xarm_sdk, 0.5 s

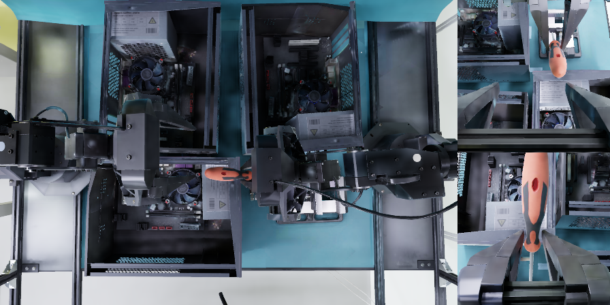R -37 -30 304, -6 64 -76, 100 2 -6, 19. L 2 70 376, -1 -74 -67, -100 0 1, 70. Camera -19 14 830, 5 -2 -100, -1 -100 2
right.set_servo_cartesian([-37.0, -30.1, 304.0, -175.6, -40.1, 88.5])
right.set_gripper_position(225)
left.set_servo_cartesian([2.1, 70.3, 376.4, 178.9, -47.9, -88.9])
left.set_gripper_position(850)

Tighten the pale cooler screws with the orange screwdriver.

right.set_servo_cartesian([1.0, -21.6, 311.4, -179.4, -45.4, 89.3])
right.set_gripper_position(0)
left.set_servo_cartesian([1.4, 52.5, 378.6, 179.4, -44.9, -89.7])
